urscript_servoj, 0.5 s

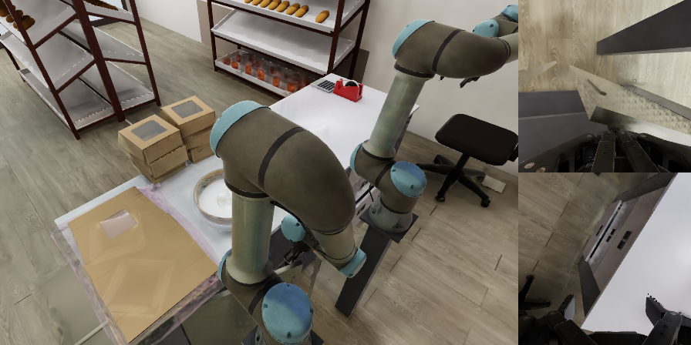R joints -10 -81 85 -95 -72 -39, 113 -891 689, 31 -6 -95, 83 50 24, 88. L joints -3 -86 151 -138 -82 -95, 160 89 335, 15 30 -94, -4 95 30, 0. Camera -142 542 1275, 51 -52 -68, -71 -70 0
servoj([-0.1788, -1.4216, 1.4918, -1.6571, -1.2536, -0.6860]) # right
rq_move(0) # right
servoj([-0.0494, -1.4937, 2.6344, -2.4062, -1.4334, -1.6532]) # left
rq_move(254) # left

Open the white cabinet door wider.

servoj([-0.1301, -1.5115, 2.6372, -2.3359, -1.4980, -1.7253]) # left
rq_move(255) # left
